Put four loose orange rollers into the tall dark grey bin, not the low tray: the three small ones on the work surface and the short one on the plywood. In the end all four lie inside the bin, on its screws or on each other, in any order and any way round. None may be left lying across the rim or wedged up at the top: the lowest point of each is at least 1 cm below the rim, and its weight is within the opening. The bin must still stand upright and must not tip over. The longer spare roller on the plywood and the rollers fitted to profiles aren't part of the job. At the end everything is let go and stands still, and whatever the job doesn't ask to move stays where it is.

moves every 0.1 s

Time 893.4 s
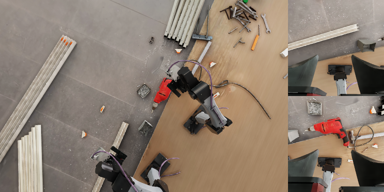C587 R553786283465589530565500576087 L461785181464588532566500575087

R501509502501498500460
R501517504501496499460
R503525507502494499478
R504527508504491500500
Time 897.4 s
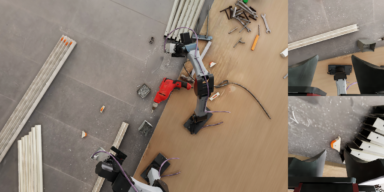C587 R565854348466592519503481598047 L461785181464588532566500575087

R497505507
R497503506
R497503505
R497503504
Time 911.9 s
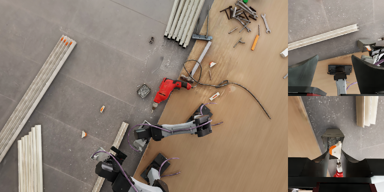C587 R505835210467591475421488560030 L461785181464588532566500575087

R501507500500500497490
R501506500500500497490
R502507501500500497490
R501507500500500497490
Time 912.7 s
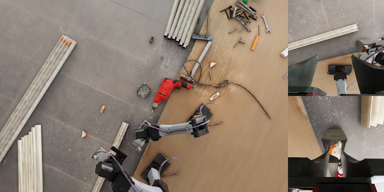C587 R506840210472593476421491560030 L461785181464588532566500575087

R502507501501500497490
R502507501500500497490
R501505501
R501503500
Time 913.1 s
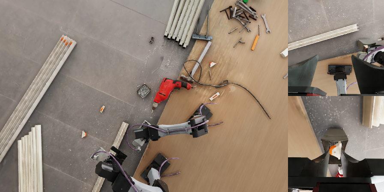C587 R506841210473593476420492560030 L461785181464588532566500575087

R501502500500500498514
R501502500500500498506
hold
hold
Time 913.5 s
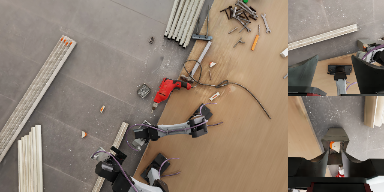C587 R506842210475594477420493560035 L461785181464588532566500575087

R499498500
R499497500
R498497500
R497497500
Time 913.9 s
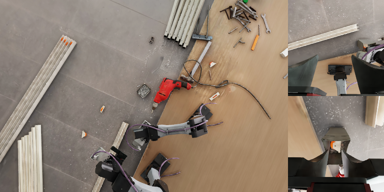C587 R507842210475594477420494560035 L461785181464588532566500575087

R497497499
R497497500
R498498500
hold
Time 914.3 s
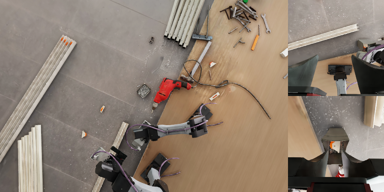C587 R506842210475594477420493560035 L461785181464588532566500575087

hold
hold
R498486500499500505500 L498509500500498500486
R497472499498500509500 L495518501501497501486
R497459500497500513500 L492529501501495501492
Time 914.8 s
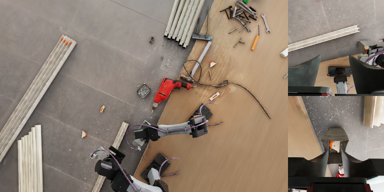C587 R506840210473593476420492560035 L459790182463587532565500576074

R497448500497500517500 L492532500501493501500
R503451504497501513500 L490533499501491501500
R509459509498501508500 L488533499501490502500
R517475517499506505500 L485533499501489502500
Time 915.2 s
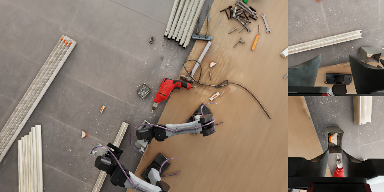C587 R508827211463590475422485561035 L455802185461586531561499579074

R522484525499510505500 L483531499501489502500
R530491530499513503500 L479529500501489501500
R534498532499514501500 L476529500500489501500
R534502533500515500535 L471530502500489500500
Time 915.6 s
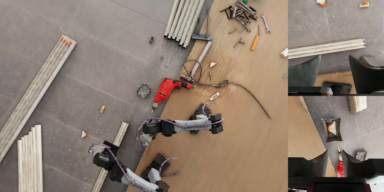C587 R515823219457588478430484570042 L448811187455584531555499584074

R536504533500515500535 L469532502499489498500
R536503533500515500520 L466529503499489498500
R537503533501516500500 L465526504499489499500
R536504532501516500500 L462520505500489500500
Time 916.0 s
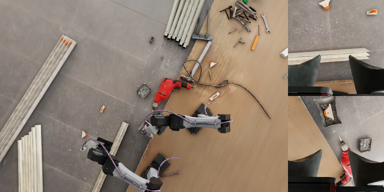C587 R525823229453587483442484580070 L438822190455585526548498588074

R536505532501515500500 L458513506500489502500
R536506533501515500500 L454507508501489504500
R536506532501515500500 L454505508501489504500
R536506530501514500500 L454506508501489503500
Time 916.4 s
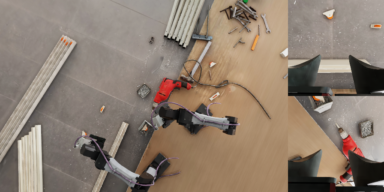C587 R535822240450587492457484589070 L426827193453585523541498591074

R535506529500513500500 L453507508501488503500
R535506528500512500500 L453507508501488504500
R534507526500510500500 L453507507501488504500
R533507524501509500500 L453507507501489504500
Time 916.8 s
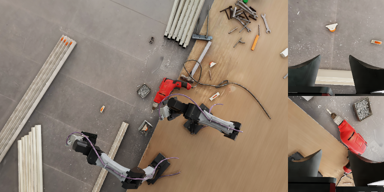C587 R546822251450586501474484595070 L413831198450584520533498594074

R533507524501509500500 L452508506501489503500
R533507523501509500500 L455512506501489503500
R532508523501508500500 L458516505501488502500
R531508523501507500500 L464524503500488502500
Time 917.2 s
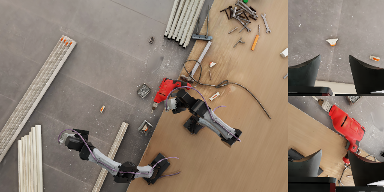C587 R556822261450586510490483598070 L399836202447583517525497597074

R531508523501507500500 L467530502500488502500
R531508522501507500500 L474532499499489501500
R530507521501507500500 L478531498499490501500
R529507521500507500500 L483526497499492501500
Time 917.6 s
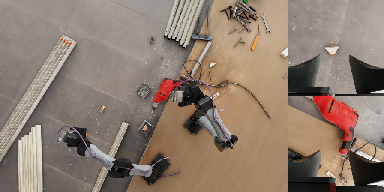C587 R567822270452586519506482598070 L394847203447584512518497598074

R528507522500507500500 L485522497499494501500
R527505524500507500500 L488516497499496501500
R526502525501507501500 L489513497499496501500
R526499527502507501500 L490509496499496501500
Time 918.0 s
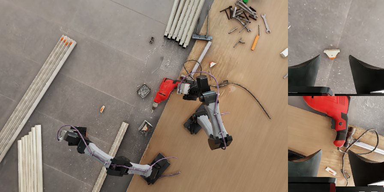C587 R578825278456587522519485597070 L393853203449585511516498599074

R526497528503508501500 L490507496500497502500
R526497529503508501500 L491504496500497502500
R527497530503509501500 L492503495499497502500
R527497531503509501500 L494504495499497501500
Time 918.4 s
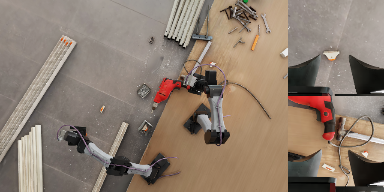C587 R587825287460587527532486594070 L392854203448584511516497599074

R527497531503509501500 L494504495499497501500
R527498531503510501500 L494504495499497501500
R528498531503510501500 L494504495499497501500
R529498530502511501500 L494503495499497501500
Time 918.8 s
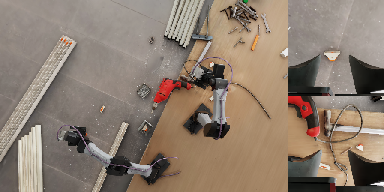C587 R597825297463587532545486588070 L392855203448585510515498599074

R529498530502511501500 L495502496
R529499530502512501500 L496498499
R529500530501513501500 L497497501
R529502529501514502500 L499497501
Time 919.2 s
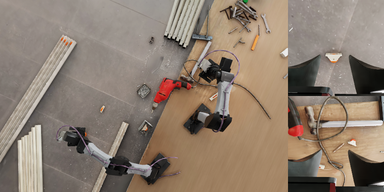C587 R607825308467587537555486582070 L391855202447584508513499599074

R530503529501515501500 L500500501
R531505528500515501500
R531506528500515501500
R532511526500516501500
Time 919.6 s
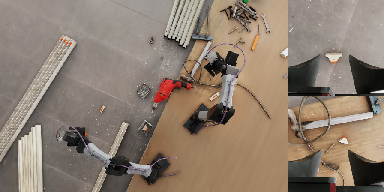C587 R616828318471586542567487573070 L390854202446584508513499599074

R532514525500516500500
R528522521499516500500
R524527518499516500500
R517521508498512500500
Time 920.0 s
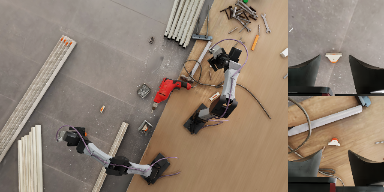C587 R624834326477585546576486563070 L390854202446584508513499599074

R513522501496511501500
R511524499496510501500
R509525499496509501500
R507527494495507501500
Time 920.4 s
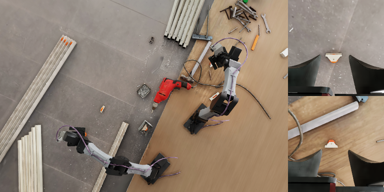C587 R626839329479585548581487558070 L390854202446584508513499599074

R505526492494505501500
R505524491494503501500
R505520491495503501500
R505518492496502500500
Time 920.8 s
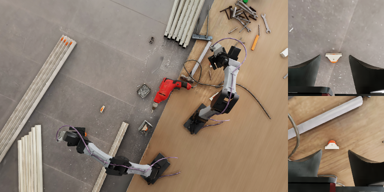C587 R627843329479587545582491557070 L390854202446584508513499599074

R504517493497502500500
R503518492496502500500
R502518490496502500500
R502518490496502500500
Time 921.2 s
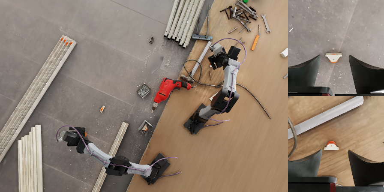C587 R627845329478587545582491557070 L390855202446584508513499599074

R502515491497502500500
R502513491497502500500
R502512490497502500500
R502512491497502500500
R502511491497502500500
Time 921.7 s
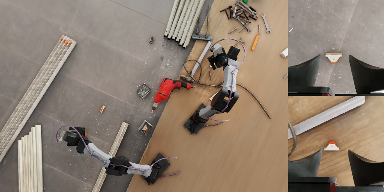C587 R627846329478587544582491557070 L390855202446584508513499599074

R502511491497502500500
R503509492497502500500
R503505496
R502502498
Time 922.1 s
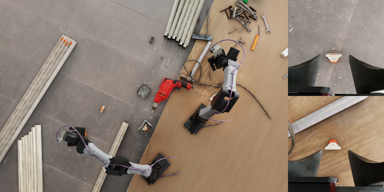C587 R628849327479588543583493556070 L390855202446584508513499599074

hold
hold
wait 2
L501506499500500499500
L502512498499500498500
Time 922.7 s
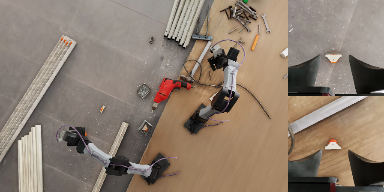C587 R628849327479588542583493555070 L390855202446584508513498599074

L504517498498500496500
L505519497498500496500
L504515497498500496500
L504510498499500497500
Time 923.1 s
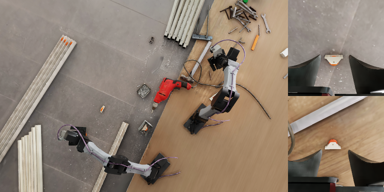C587 R628849327479588542583493555070 L391860202449586507513500599074

L503508498
L503508498499500498500
L503506498
L503507498
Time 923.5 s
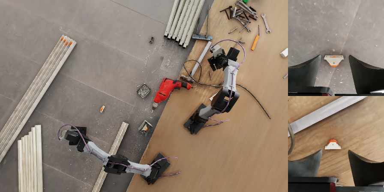C587 R628849327479588542583493555070 L391862201450586507513500599074

L503507498499500498500
L503506498
L503506498
L503504498
